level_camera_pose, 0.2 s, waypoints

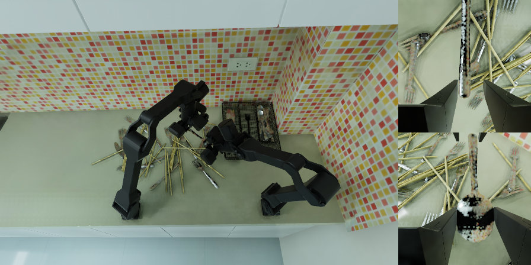R 20 804 452, -57 68 46, 62 -1 78, 37. L -72 784 521, -7 100 1, -62 -4 -79, 29. Camera 896, -2 84 53, 100 3 0
R505701363443568546562499578037 L482696380493600501438496421029

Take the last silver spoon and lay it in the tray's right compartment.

R514701365449570551571501570000 L476694379494600501461498408029
